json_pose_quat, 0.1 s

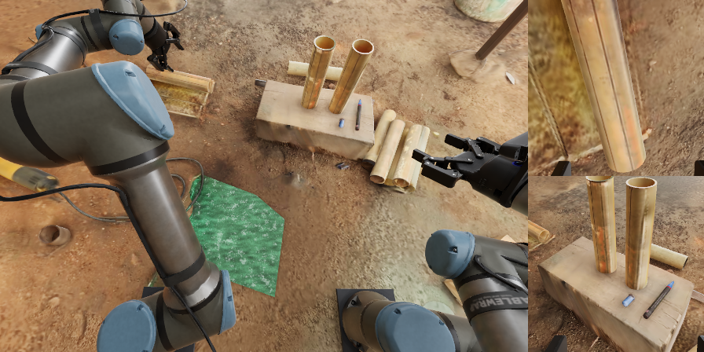R 371 -345 374, 79 38 -48, 43 -90 0, 88. L 833 341 201, 29 -20 -94, 85 -39 35, 83. Camera 91 17 818, 41 0 -91, 1 -100 0
{"right": {"position": [0.371, -0.345, 0.374], "rotation": [0.113, -0.840, -0.190, -0.496], "gripper": 0.088}, "left": {"position": [0.833, 0.341, 0.201], "rotation": [0.165, 0.831, 0.526, 0.072], "gripper": 0.083}}

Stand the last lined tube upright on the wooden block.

{"left": {"position": [0.855, 0.368, 0.162], "rotation": [0.154, 0.780, 0.606, -0.008], "gripper": 0.084}}
